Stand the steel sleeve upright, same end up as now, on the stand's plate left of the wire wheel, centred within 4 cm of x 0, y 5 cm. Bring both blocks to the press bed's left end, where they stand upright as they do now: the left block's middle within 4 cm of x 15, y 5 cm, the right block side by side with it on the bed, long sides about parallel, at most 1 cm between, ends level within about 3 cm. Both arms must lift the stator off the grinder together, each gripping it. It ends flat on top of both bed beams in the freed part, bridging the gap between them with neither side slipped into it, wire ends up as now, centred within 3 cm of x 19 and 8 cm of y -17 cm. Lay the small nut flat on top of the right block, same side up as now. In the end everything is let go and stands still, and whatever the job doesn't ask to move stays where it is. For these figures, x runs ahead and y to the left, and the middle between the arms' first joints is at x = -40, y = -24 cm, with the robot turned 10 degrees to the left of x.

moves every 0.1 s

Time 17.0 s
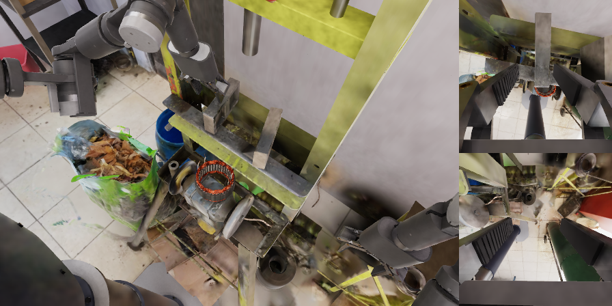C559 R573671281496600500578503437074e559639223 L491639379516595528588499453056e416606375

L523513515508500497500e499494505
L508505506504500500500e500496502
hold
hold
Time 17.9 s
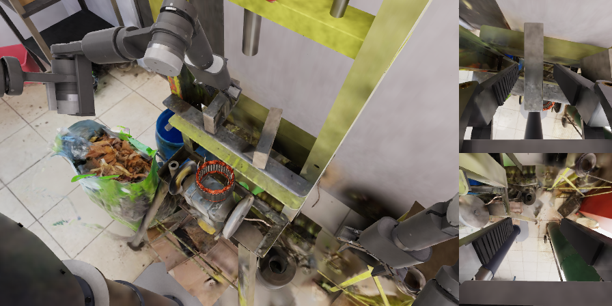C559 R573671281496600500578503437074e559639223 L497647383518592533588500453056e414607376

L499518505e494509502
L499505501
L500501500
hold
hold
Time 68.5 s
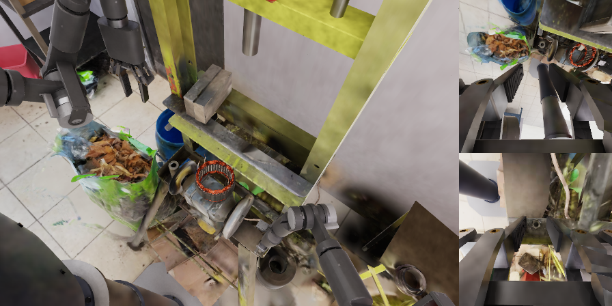C559 R531748313490599510562498579034e562627235 L440642380495599487592500460043e400623378

R500499500
R500499499
hold
hold
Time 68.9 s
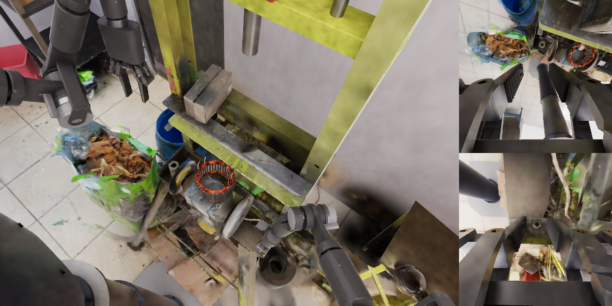C559 R531748312490599510562499579034e562627235 L440642380495599487592500460043e400623378

hold
hold
R500499500500500500466
R500499500500500500466
R500500500500500500479
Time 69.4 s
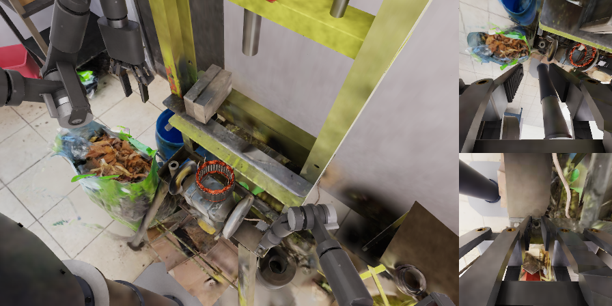C559 R530748312490599509562499579015e562627235 L440642380495599487592500460043e400623378

R500500500500500500486
R500500500500500500486
R500500500500500500486
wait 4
R498490498502500499490
R496480496503500497490
R497476494505499495490
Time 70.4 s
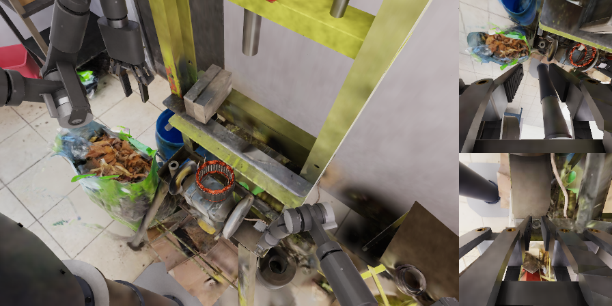C559 R529742311493599513562495578015e565625233 L440642380495599487592500460043e400623378

R499475494507499495490
R499485495504499497490
R501497498
hold
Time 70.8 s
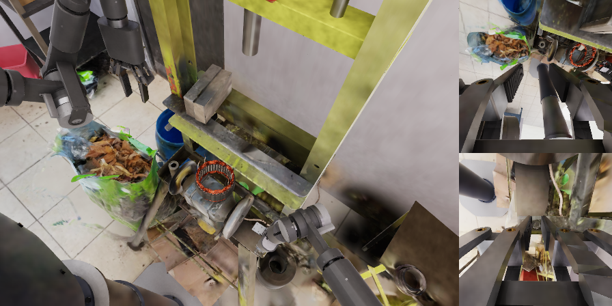C559 R529737310497598517562489578015e569622229 L440642380495599487592500460043e400623378

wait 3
R496484500500504502490
R493468500500507503490
R492455501500509504490
R490447502499511505490
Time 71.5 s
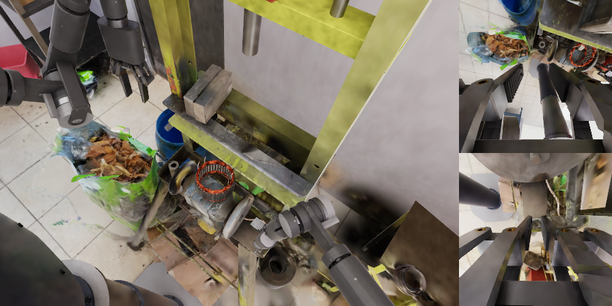C559 R525724309494598516571493570015e572617229 L440642380495599487592500460043e400623378

R490446503499511504490
R490445504500510504490
R489446507501510504490
R489447511501511504490
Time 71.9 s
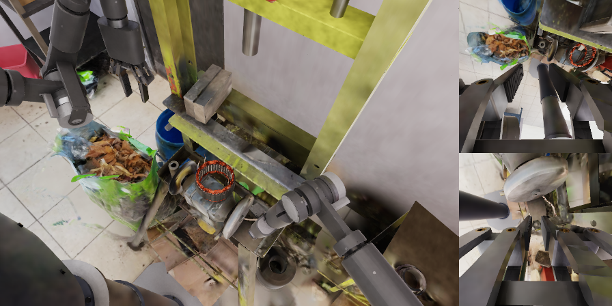C559 R520701310490598516582499557015e575608231 L440642380495599487592500460043e400623378

R487448517503511503490
R486449521504511502490
R484450524504510502490
R484451527505510501490
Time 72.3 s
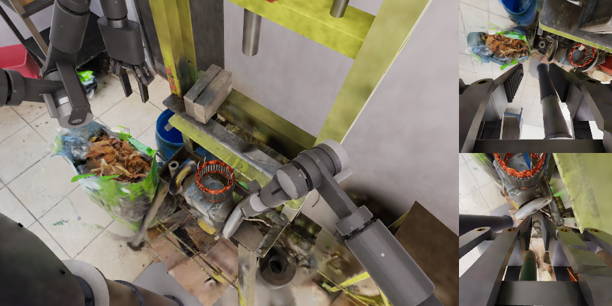C559 R515680318491597522591500541015e575601238 L440642380495599487592500460043e400623378

R483451527505511501490e493473526
R482451526504510501490e491470527
R484451526504510500490
R483451527505511501490
